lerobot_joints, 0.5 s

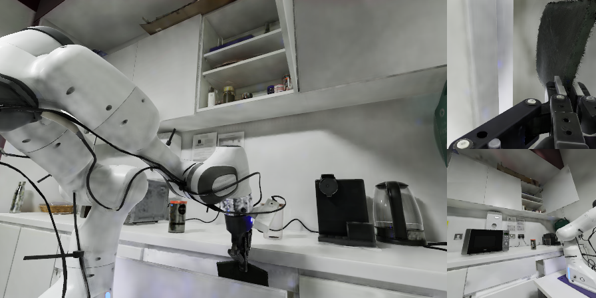R joints 10 -61 -87 -158 -64 137 -112, 249 -315 363, 39 4 -92, -92 -2 -39, 6. Camera -373 -580 529, 85 47 25, 48 -88 3
{"j1.pos": 10.3, "j2.pos": -61.1, "j3.pos": -87.5, "j4.pos": -158.5, "j5.pos": -64.4, "j6.pos": 137.0, "j7.pos": -112.4, "grip.pos": 6}

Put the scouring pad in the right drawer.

{"j1.pos": 18.8, "j2.pos": -60.6, "j3.pos": -100.8, "j4.pos": -157.0, "j5.pos": -76.2, "j6.pos": 147.5, "j7.pos": -107.3, "grip.pos": 0}
